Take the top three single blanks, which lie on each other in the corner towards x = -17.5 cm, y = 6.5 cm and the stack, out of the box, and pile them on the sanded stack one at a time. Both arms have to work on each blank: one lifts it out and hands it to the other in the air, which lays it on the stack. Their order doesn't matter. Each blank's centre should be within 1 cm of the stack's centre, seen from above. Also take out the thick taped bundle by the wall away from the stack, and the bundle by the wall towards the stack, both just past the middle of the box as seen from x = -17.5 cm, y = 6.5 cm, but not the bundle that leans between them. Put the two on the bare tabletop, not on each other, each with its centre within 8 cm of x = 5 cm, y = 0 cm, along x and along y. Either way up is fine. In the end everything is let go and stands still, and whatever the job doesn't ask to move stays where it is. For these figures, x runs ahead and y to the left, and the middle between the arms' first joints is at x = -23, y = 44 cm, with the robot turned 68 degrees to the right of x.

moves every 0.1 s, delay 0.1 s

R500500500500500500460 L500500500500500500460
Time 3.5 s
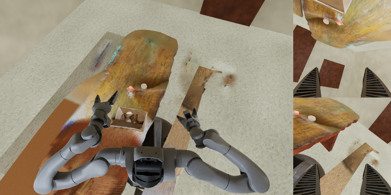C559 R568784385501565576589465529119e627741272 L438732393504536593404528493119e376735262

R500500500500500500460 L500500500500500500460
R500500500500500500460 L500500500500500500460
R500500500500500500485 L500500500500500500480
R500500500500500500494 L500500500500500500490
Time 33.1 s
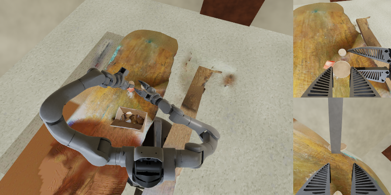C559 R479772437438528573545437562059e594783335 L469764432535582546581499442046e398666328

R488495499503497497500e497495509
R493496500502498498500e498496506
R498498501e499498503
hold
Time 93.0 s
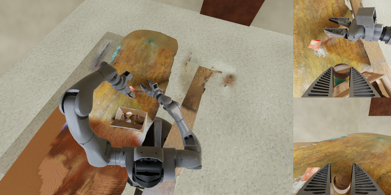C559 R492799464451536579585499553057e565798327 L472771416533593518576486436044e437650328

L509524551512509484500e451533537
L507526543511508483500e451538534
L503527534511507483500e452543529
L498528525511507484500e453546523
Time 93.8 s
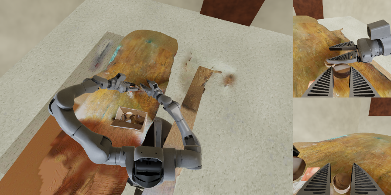C559 R492799464451536579585499553057e565798327 L477788442573560532549486414044e402681349

L488526485507503490500e471542498
L488524481506503492500e476538495
L489521480505502493500e480532493
L490518482504501494500e485526493
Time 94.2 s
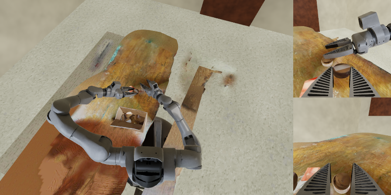C559 R492799464451536579585499553057e565798327 L475795436583545534542491410044e391696349

L491515484502500496500e489519494
L492511489e493511496
L495507495e497505498
L497506496
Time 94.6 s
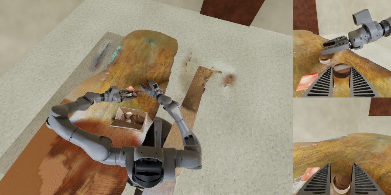C559 R492799464451536579585499553057e565798327 L472798432585540535541492409044e387703347

L498506496
L498505497
L498505497
L498505497
L498505497
L499503498
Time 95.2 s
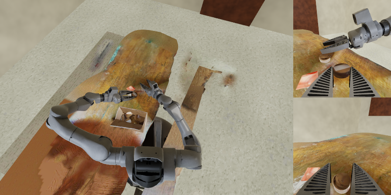C559 R492799464451536579585499553057e565798327 L472799432585540535541492409044e387703347

L500502499
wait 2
L500506499
L499512497
L499514498
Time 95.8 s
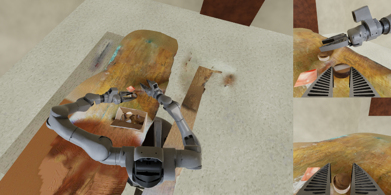C559 R492799464451536579585499553057e565798327 L472802430585540534541491409044e387704347

L500512500501500501500e491515492
L501509501e489516489
L496516500
L498516501
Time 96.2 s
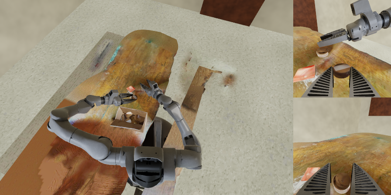C559 R492799464451536579585499553057e565798327 L472807429585541534540492409044e385709346

L500509504
L501504504e496508496
L501500505e494507493
L497504501
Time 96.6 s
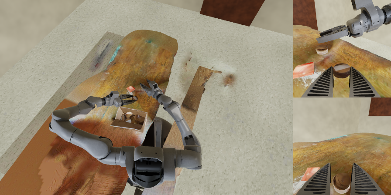C559 R492799464451536579585499553057e565798327 L472810430585541534540492409044e385713347

L499501501499499500514
L500498503500499500512
L501496503501499500506
L501496503
